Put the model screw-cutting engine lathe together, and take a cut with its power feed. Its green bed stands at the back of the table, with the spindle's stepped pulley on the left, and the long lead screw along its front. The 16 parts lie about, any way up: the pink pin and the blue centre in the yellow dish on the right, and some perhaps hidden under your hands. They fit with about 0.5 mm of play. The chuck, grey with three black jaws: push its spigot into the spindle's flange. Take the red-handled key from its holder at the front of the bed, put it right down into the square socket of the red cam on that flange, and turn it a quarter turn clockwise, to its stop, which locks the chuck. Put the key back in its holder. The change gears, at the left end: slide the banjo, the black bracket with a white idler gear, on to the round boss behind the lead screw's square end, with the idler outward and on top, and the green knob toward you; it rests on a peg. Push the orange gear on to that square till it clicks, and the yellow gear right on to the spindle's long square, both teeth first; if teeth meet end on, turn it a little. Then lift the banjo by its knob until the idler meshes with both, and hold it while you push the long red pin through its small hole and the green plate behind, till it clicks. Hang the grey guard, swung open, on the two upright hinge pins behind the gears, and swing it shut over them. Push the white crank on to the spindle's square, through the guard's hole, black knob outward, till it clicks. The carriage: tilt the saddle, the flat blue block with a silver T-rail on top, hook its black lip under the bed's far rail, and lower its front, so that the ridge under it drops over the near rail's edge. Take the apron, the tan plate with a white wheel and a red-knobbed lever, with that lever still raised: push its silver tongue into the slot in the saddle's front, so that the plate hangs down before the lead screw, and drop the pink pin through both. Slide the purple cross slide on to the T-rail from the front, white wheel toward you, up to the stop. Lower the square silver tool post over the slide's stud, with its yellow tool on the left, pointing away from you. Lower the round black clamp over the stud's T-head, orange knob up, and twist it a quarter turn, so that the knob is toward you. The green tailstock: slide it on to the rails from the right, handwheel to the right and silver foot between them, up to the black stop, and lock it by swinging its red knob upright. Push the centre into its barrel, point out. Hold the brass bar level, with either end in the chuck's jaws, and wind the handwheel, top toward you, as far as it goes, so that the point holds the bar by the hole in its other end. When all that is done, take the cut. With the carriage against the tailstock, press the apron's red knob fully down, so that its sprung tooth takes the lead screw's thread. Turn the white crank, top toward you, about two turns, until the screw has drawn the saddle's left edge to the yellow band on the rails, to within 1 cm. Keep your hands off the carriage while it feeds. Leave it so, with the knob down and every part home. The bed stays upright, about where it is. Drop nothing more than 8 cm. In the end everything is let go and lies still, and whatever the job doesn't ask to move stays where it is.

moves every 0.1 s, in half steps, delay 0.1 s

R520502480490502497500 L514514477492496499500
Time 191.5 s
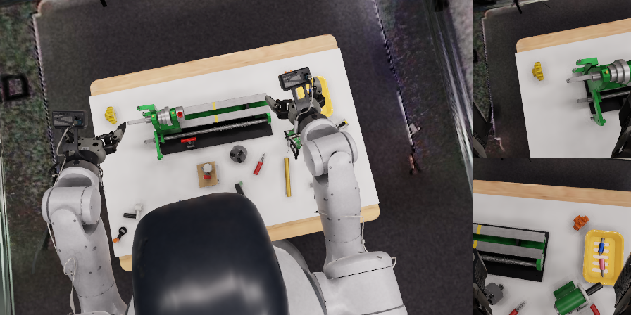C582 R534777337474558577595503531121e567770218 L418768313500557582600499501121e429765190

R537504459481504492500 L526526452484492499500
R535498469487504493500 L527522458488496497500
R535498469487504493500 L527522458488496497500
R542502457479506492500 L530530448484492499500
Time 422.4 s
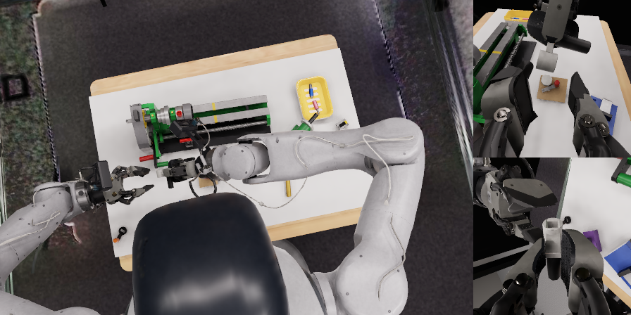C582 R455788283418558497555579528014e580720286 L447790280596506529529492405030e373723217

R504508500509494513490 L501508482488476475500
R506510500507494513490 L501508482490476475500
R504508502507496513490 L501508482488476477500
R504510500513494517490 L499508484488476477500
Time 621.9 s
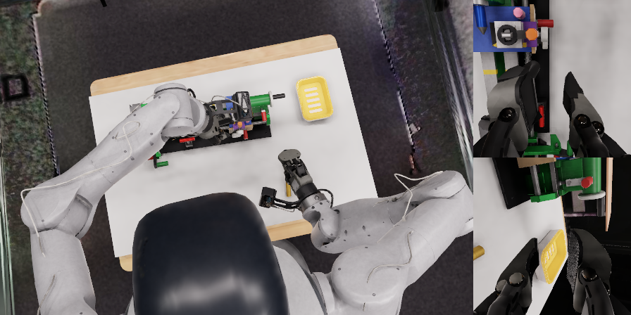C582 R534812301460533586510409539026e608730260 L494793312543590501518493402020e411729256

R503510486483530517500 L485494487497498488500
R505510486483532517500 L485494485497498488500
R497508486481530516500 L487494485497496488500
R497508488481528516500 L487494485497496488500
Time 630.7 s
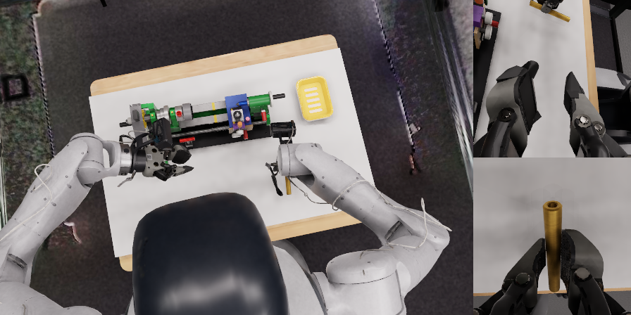C582 R537830291496600507600503509013e600752240 L473785289589545501520462410023e380731224

R476464498524488522490 L530506502
R476464498524490522490 L528506502
R474464496524490522490 L528504502
R474464496526492524490e517488437 L528504502
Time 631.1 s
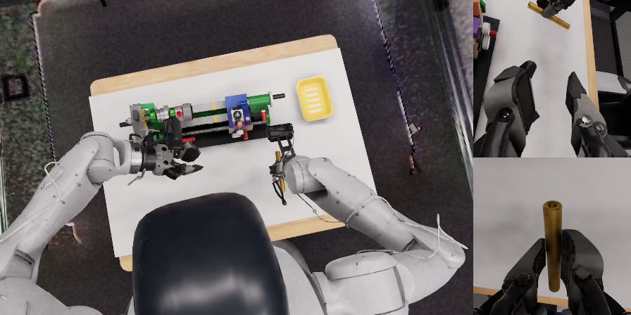C582 R531822292479594525597517520013e606749230 L479785290590545501520462410025e383733226

R474464496524494524490e515488435 L526504502
R474466494522498524490 L524506504e507496517
R472464496524498526490 L522506504e505496516
R472466496524498526490 L520504502
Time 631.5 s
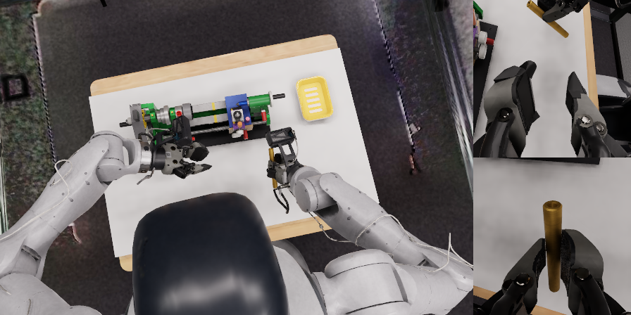C582 R524813294461582542591528529013e609746219 L485786291590544501520462410025e385735228

R474466496524500526490 L520504502
R474466498524502526490 L520504502
R474466498522504526490 L522506504
R474464498522504528490 L520506502
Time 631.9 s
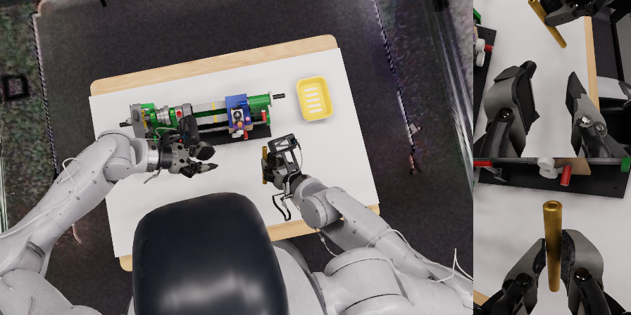C582 R518805294447564556585539536013e610744210 L489787291590544501520462410025e387735230

R474464500524506528490 L516506499
R476468500522508526490 L512506499
R472468500520508526490 L510508499
R474470500520508526490 L510508499
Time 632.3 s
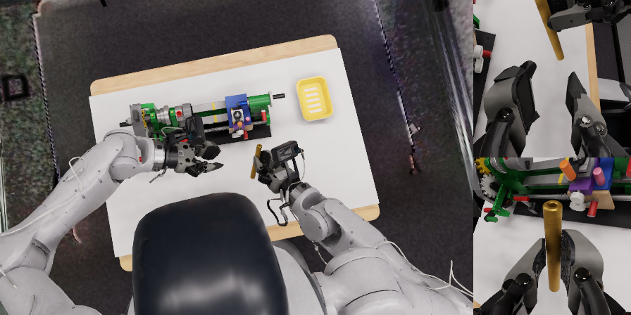C582 R512796296439541568577548541013e607744203 L492788292589545501520462410025e389736232

R478474498516508521490 L508506499
R482482499511506517490 L508504499
R490490499505504510490 L504504498e497492508
R494492502505504508490 L504504498e497490508
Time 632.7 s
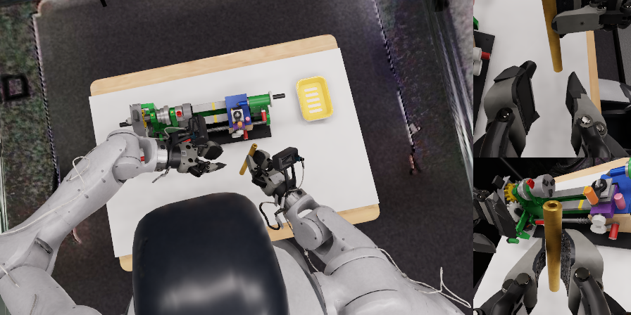C582 R508791296437524574572553544013e603747199 L493789291590545500519462410025e389737232

R490488501507504509490 L502504500
R488490499505504508490
R490488501505504510490 L504502500
R492488501507504511490 L504502502
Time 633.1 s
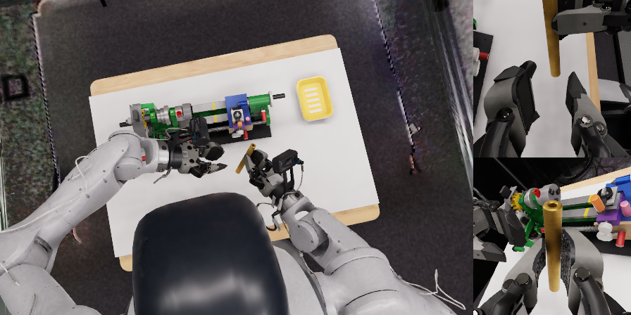C582 R506788296438517576570555545013e601749198 L494789291589545500520462410025e389736233

R492490501507504509490
R492494501504502506490 L502502500
R496496502
hold
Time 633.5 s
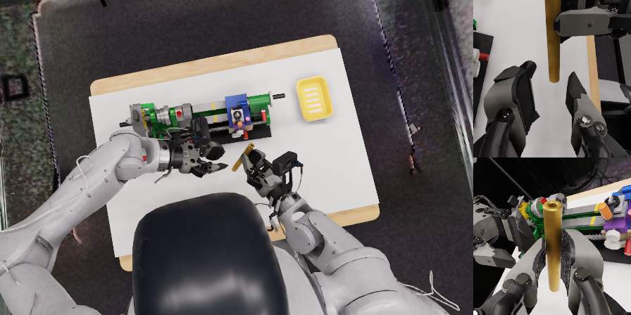C582 R505787296439511578568557546013e599750197 L494789291589545500519462410025e390736233

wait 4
L506502500
L510504501
L514504499
L514506499500498500500
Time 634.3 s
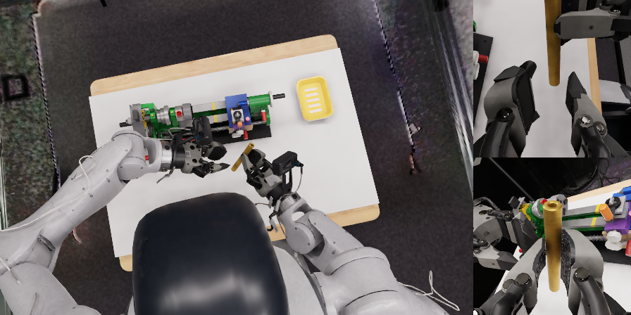C582 R505786297439511578568557545013e599750197 L496790292589545501520462410025e391737234

L510506497
L510506495
L514504497
L514506497
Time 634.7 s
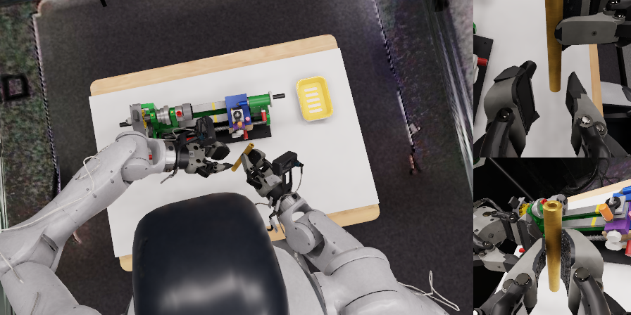C582 R505786297439511578568557545013e599750197 L498791292589545502521462410025e392738234

L514508497
L510506497
L510506497
L510508499
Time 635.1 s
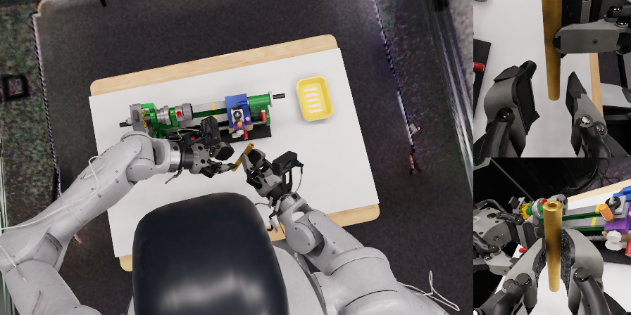C582 R505786297439511578568557545013e599750197 L500792292589545501520462410025e393739235

L512508497
L510506497
L510506497
L512508499
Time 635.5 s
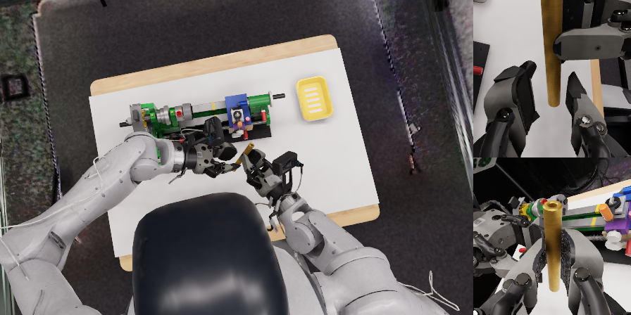C582 R505786297439511578568557545013e599750197 L502793292589545501520462410025e395740236

L510508499
L508506497
L508506497
L506504496
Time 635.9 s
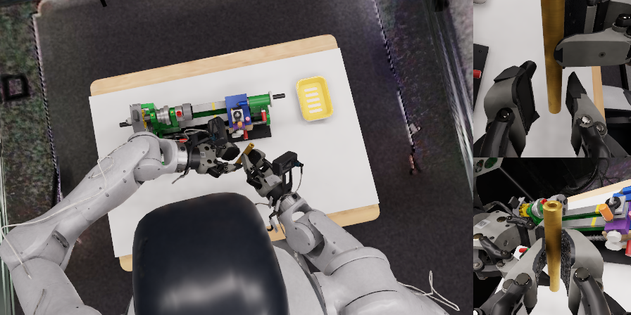C582 R505786297439511578568557545013e599750197 L504794292589545501520462410025e396740236

hold
hold
hold
hold
L500500500500498498475
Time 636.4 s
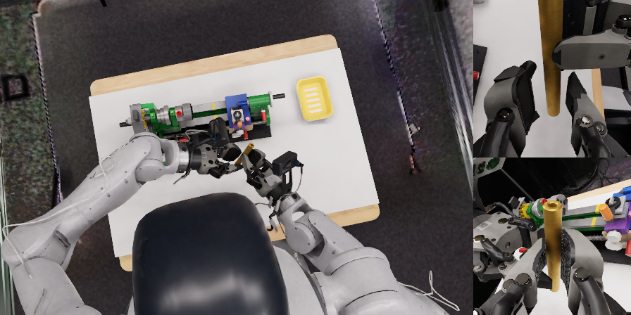C582 R505786297439511578568557545013e599750197 L505794292589545501520462410025e397741236

L500500500500498498475
L500500500500500500486
L498500502500500500487
L498500502500500500487
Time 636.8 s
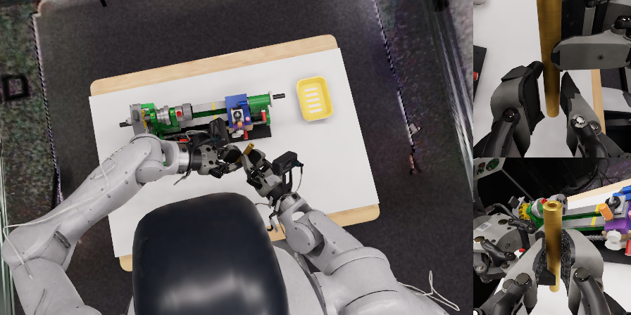C582 R505786296439511578568557545013e599750197 L505794291590544502521462410014e397741236

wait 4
R500500500500500500514
R500500500500500500512
R500500500500500500509
L502496500
L502496500
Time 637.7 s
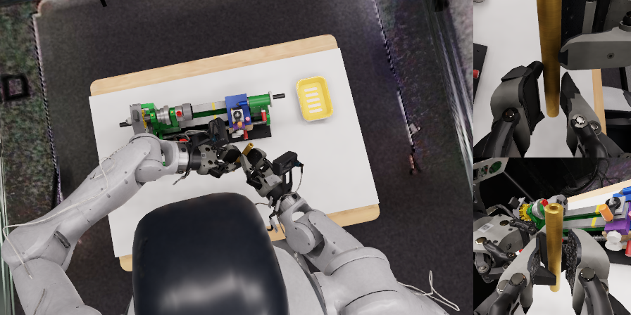C582 R505786297439511578568558545024e599750197 L505795292590544502521462410014e397741236

L502496498
L502496498
hold
R507500489
R516498479
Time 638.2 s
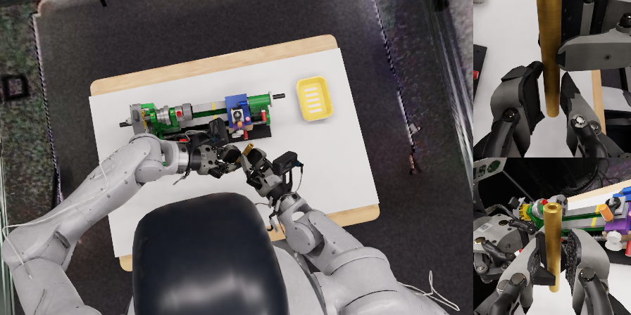C582 R505786296439511578568558545024e599750197 L505795291590544502521462410014e397741236

R518500477
R511502485
R509500489
R509498489
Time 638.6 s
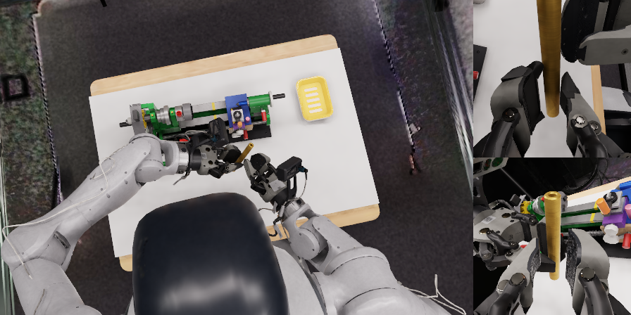C582 R507786293439511578568558545024e601747195 L505794291590544502521462410014e397741236

R509500487
R509500485
R511500487
R509500489
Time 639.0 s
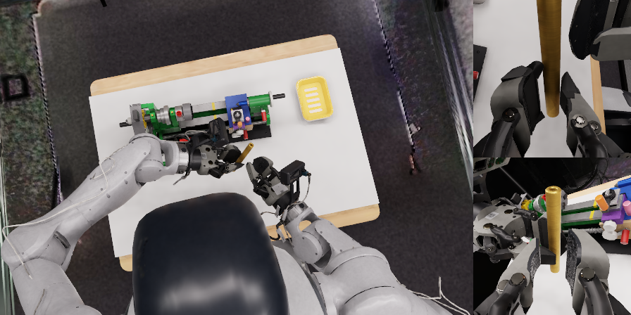C582 R509785291439511578568558545024e603745194 L505794291590544502521462410014e397741236

R505500492
R502500496
hold
hold
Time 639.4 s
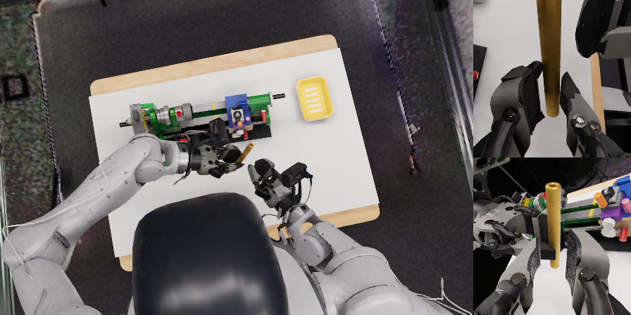C582 R510785290439511578568558545024e604744193 L505794291590544502521462410014e397741236

R500480498
R500460498
R500470500
R500490498
hold
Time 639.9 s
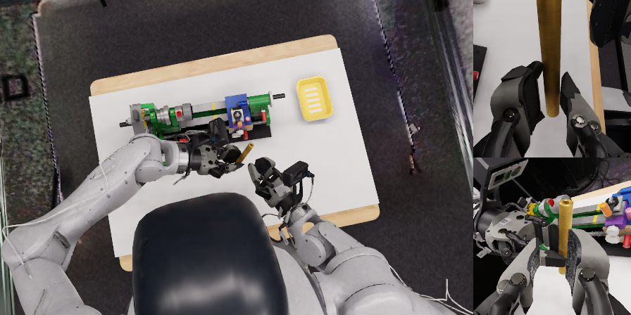C582 R510780290439510578568558546024e605742193 L505794291590544502521462410014e397741236

hold
R502502504e498502500
R503502514502498494500e496506504
R504502530505496490500e491514507
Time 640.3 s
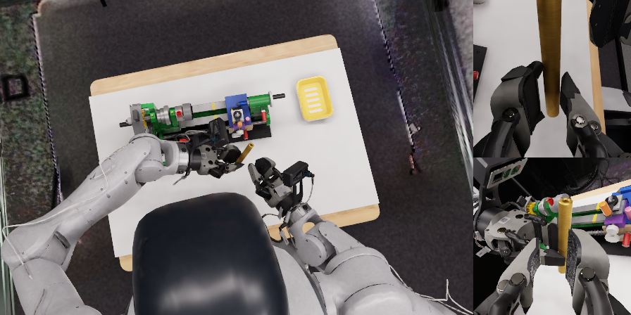C582 R510780290438511578568557546024e605742193 L505794291590544502521462410014e397741236

R506502549507494487500e487522513
R513502565507494483500e483528517
R524500578508496479500e478534520
R533496589508498475500e476536524
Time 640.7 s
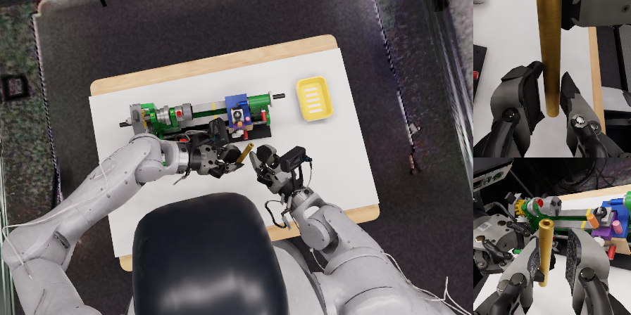C582 R511782299435516574571548552024e602746196 L505794292590544503522462410014e397741236

R554496605508502471500e474538530 L503500490
R579492621509508469500e471540536 L508502479498508500485
R576484606506506470500e469540538 L507504491500504500487
R586484601503508468500e467538541 L500502500500500500487
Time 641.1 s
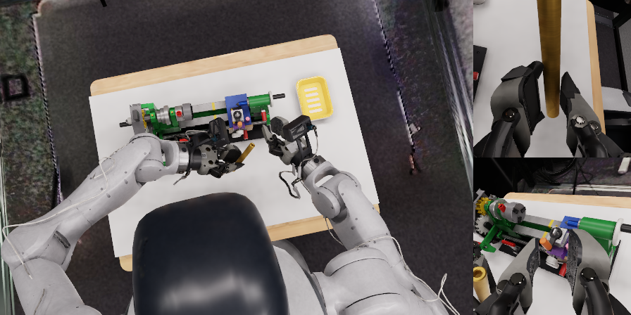C582 R521782317439527574579530554025e597753202 L505794291590544502520462410014e397741236

R597482596498512470500e466536543 L498502502500498502487
R605478587496514474500e466532545
R608478573494516475500e466528545
R611478561492518479500e468526544 L498504502
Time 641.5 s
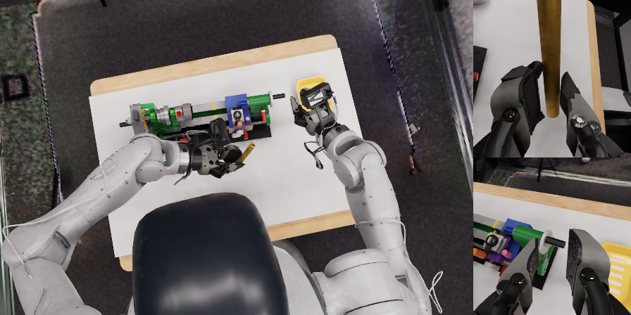C582 R541781334452543576587513548025e591760210 L505794291590544502521462410014e397741236

R604478549491518483500e469522542 L498504502
R595482536491518485500e473518538 L498502502
R582486525491516489500e475514532
R567488515493514493500e480510528
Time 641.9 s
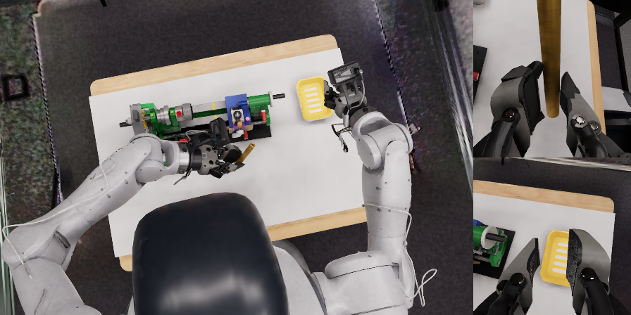C582 R562778342467555577593504537025e586764218 L505794291590545502521462410014e397741236

R549492510494510496500e484508521
R528496504496506498500e491504513
R512498503e496502506
hold
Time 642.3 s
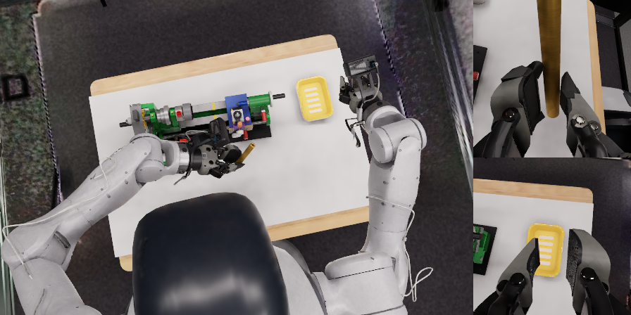C582 R570777344474558577595502531025e583765221 L505794291589545502521462410014e397741236

hold
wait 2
R486510499506486502500 L493490511505502514490
R472520496512472503500 L486478523510504529490
R475530490510468503500 L485468535514504531490
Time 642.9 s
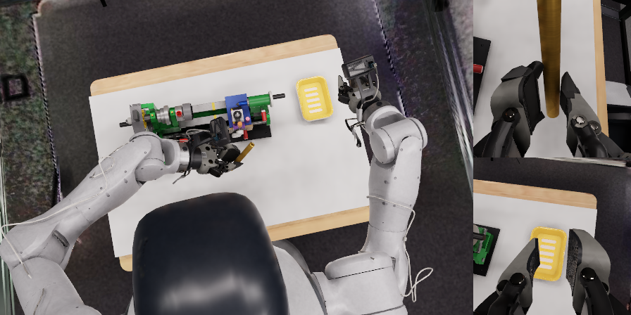C582 R568777344467555577592502538025e583765221 L504794293585552502524465409014e396739238

R475530490510468503500 L483474539516504531490
R476528494512470503500 L478484544513504533490
R473530492512468503500 L478488550513506533490
R471532492512468501500 L475494556513504533490
